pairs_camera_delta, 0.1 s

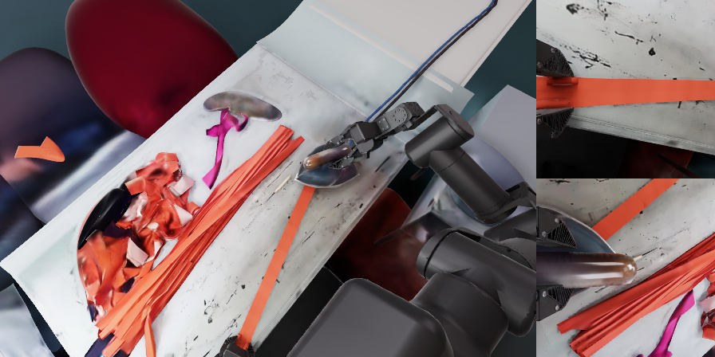R 180 -64 895, -58 38 72, -38 -91 17, 39. L -70 437 796, 21 -11 97, 91 39 -15, 36. Camera 917, 0 -37 -93

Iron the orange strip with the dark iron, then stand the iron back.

R: position x=-1 y=+19 z=+5 rotation rx=-0.8 ry=-0.6 rz=-1.3 grip=-39 | L: grip=-13
